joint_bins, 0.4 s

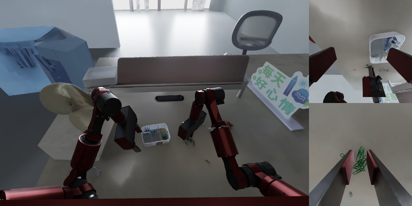R joints 139 -98 -98 -66 1 116 -31, 528 -189 22, 0 1 -100, 67 -74 -1, 22. L joints -110 -116 128 -108 -10 125 -141, 448 72 127, 0 -34 -94, 100 1 0, 92. Torso joints 554. Base. Head 0 45. Camera 92 -5 717, 71 0 -71, -1 -100 -1

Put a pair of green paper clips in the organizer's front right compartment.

132 126 126 142 130 118 122 60 128 128 128 128 128 128 128 252 128 128 128 128 128 128
